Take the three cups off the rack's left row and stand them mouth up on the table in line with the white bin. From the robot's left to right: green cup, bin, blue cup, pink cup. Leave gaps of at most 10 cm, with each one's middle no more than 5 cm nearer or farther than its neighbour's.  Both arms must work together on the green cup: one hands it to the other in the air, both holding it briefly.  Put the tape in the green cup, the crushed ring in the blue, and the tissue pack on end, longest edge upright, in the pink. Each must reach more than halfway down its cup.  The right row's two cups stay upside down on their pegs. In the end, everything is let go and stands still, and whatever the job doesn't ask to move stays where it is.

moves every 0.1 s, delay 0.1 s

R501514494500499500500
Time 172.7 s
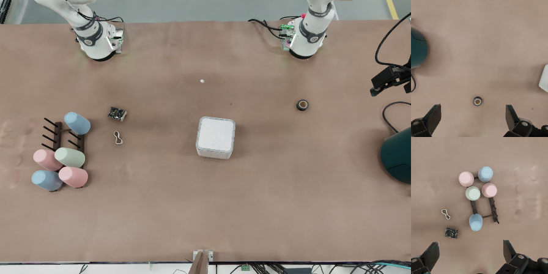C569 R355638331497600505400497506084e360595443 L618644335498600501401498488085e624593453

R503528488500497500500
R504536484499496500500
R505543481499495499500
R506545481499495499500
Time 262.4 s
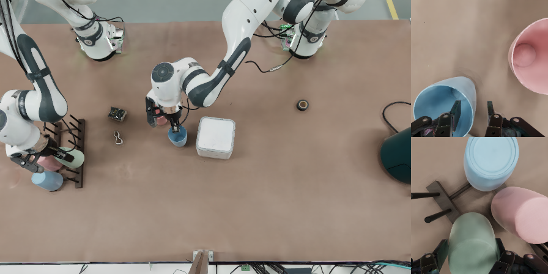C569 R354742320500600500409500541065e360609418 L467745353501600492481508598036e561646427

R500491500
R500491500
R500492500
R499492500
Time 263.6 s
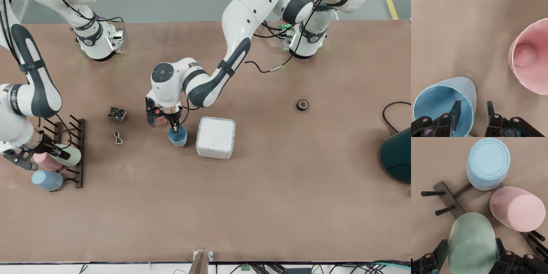C569 R354734320500600500409500541065e360606422 L467745353501600491481508598036e561646427

R499497498
R499499498
R498501498
R498501498
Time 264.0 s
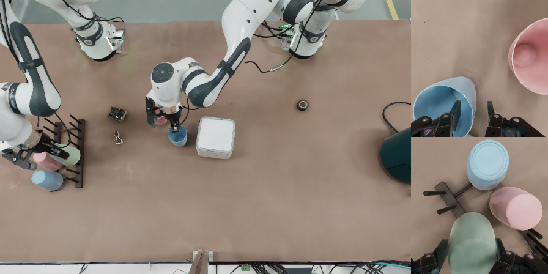C569 R354733320500600500409500541065e360605423 L467745353501600492481508598036e561646427

R499501498
R499501498
R499501498
R499501498
R499501498
R499501498
R499501498
R499501498
R499501498
R499501498
R499501498
R499501498
R499501498
R499501498
R499501498
R499501498
R500501499
R500502499
R500502499
R500502499
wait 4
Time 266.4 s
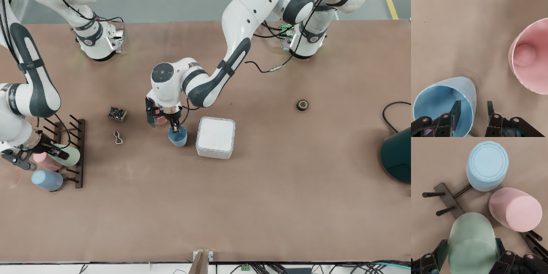C569 R354733320500600500409500541065e360606422 L467745353501600492481508598036e561646427

hold
R500494500 L500485500
R500488500 L500470500
R500483501 L501456500
R500485503 L502462501
R500479505 L502459502503498502500
R501473507 L502458503506497504500
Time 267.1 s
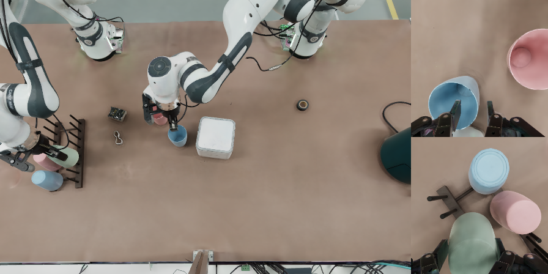C569 R354731318500600500409500541065e360606423 L466736352500600491481509598036e562644427

R501466508 L500463504511493509500
R501460509 L496468506515491514500
R501454510 L494475507519489517500
R501450511 L493479508521488518500
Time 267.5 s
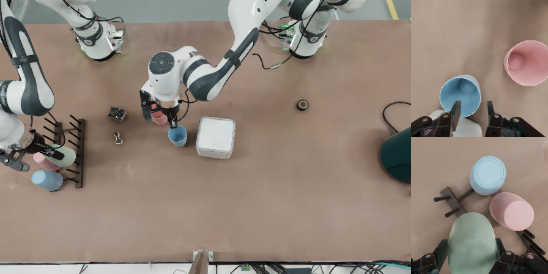C569 R354724317500600500409500540065e360604425 L466726351494600498474501597036e565641426

R508452514499500495490 L492480509521488519500
R514455516497500492490 L491479510521488519500
R526465522495499484490 L490477511520488519500
R535474527494498478490 L489475511519488519500
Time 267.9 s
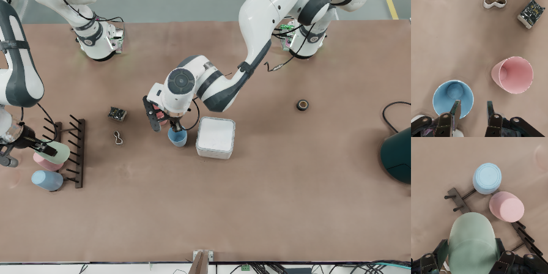C569 R356711317505600497409505541065e360600432 L464721351474595516462475589036e570640420

R539481533492497475490 L490475511519488520500
R539484535491497474490 L490475511519487520500
R539484535490498475490 L492476511519487519500
R539483534489498475490 L493476511518488519500
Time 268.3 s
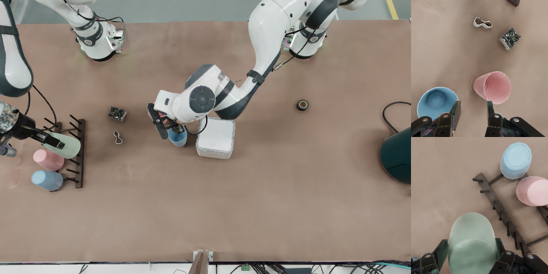C569 R367707322527596494412528538065e360597438 L460716351458586527458455579036e575639416

R539483533489499475490 L493475510518488519500
R538483533488499475490 L493475510517488519500
R537483533488499475490 L494475509517487519500
R537482534489499475490 L495475509517487519500
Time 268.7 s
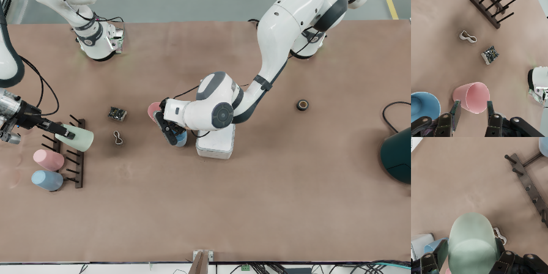C569 R379704329552584486422553532065e359595445 L457711351440571535459434563036e580638413

R537481534490499475490 L496475509517487519500
R537480533490499475490 L496475509517487518500
R536479533489500474490 L497476508516486518500
R536479532489500474490 L497476508516486517500
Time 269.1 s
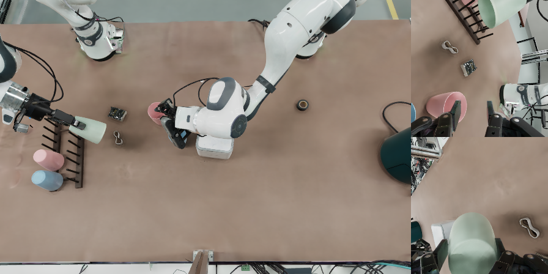C569 R392701335572567482437574525065e359594449 L454705351424552538466417544036e585636410

R535479532489500474490 L497477508516486517500
R535479531489501474490 L498477509516486516500
R535478530489501474490 L498478508516485516500
R535479530489501474490 L498479508517485516500
